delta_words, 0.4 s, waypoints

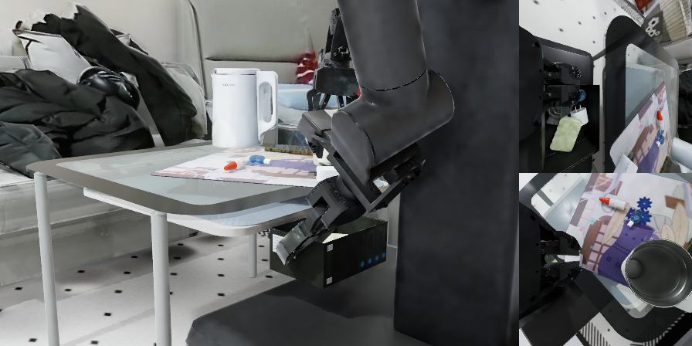R 130 146 1001, -10 99 3, 99 10 1, 13. L 52 276 786, -47 74 48, 72 0 69, 2. Camera 198, 0 18 98, 100 0 0

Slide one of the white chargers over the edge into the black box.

R right 15 up 1 away 21 cw 7 close 2 L right 0 close 2
